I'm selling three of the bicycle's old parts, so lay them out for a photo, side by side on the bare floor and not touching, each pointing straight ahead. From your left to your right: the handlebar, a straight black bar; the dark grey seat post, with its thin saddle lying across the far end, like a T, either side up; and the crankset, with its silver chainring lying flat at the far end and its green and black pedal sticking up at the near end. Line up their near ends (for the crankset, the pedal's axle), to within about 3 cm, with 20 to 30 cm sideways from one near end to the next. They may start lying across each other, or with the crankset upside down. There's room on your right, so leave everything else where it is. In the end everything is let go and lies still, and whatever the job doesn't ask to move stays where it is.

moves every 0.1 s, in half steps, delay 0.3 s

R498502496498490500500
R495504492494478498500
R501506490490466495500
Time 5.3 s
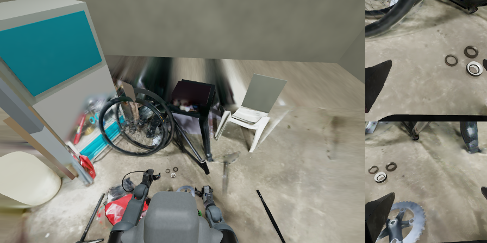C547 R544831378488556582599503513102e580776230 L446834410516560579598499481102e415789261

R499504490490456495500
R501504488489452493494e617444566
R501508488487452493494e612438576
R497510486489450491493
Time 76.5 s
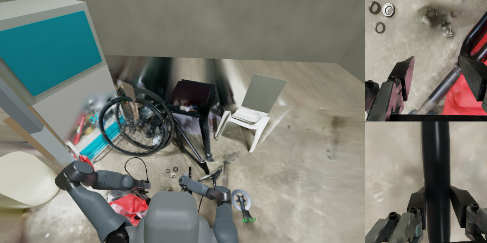C547 R526888386522597510598478499029e568765330 L441825368536591522498524403052e378677327

R494502496
R494502496
R496502498
hold
hold
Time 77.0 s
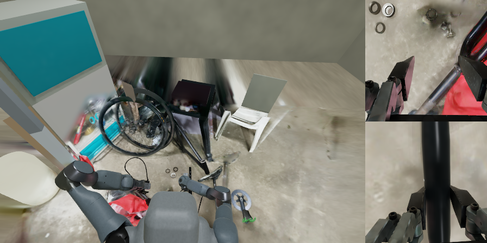C547 R525888386522597510598478499029e568765330 L441825368536591522498524403052e378677327

hold
R500500500500500500523
R500500500500500500523
R500500500500500500520
R500500500500500500507
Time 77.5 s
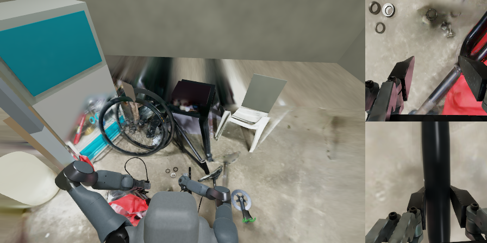C547 R525889386521597510598479499029e568765330 L441825368536591522498524403052e378677327

hold
hold
hold
hold
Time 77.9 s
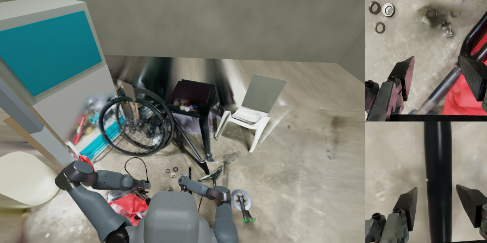C547 R525889386521597510598479499050e568765330 L441825368536591522498524403052e378677327

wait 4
R494464494
R485428491
R475408486504500502500
R470408478508500503500
R473418458510498503500
R474422452514498503500e546476495
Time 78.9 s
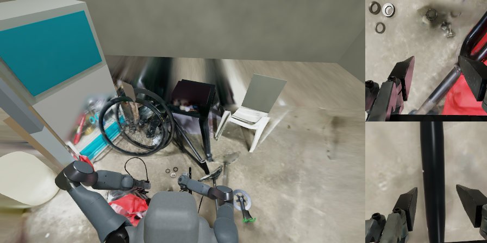C547 R524880384523597510597477498050e572763330 L441825368536591522498524403052e378677327

R474426444514498503500e542476497
R476428440514496501500
R483456461508496501500
R491486481
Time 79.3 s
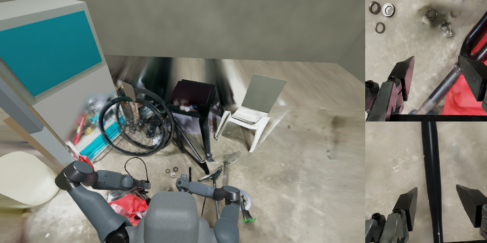C547 R520864377522596518598479495050e581759329 L441825368536591522498524403052e378677327

R504500496
R504500498
hold
hold
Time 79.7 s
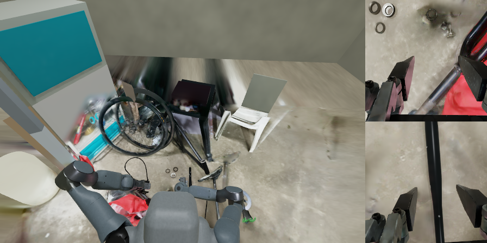C547 R517857371521595523598480496050e584758328 L441825368536591522498524403052e378677327

hold
hold
hold
hold
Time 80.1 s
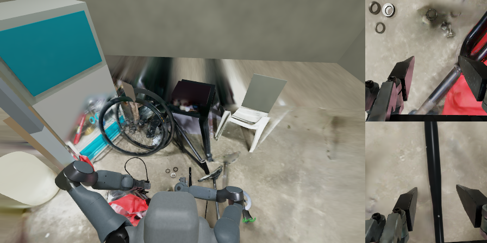C547 R518857371521595523598480496050e585758328 L441825368536591522498524403052e378677327

hold
hold
hold
hold
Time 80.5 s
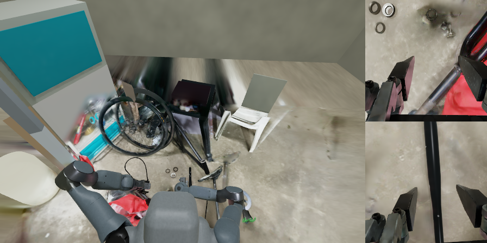C547 R518857370521595523598479496050e585758328 L441825368536591522498524403052e378677327

hold
hold
hold
hold
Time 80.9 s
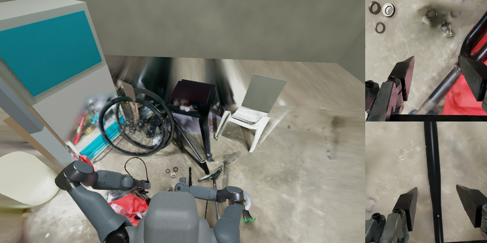C547 R518857370521595523598479496050e585758328 L441825368536591522498524403052e378677327

done
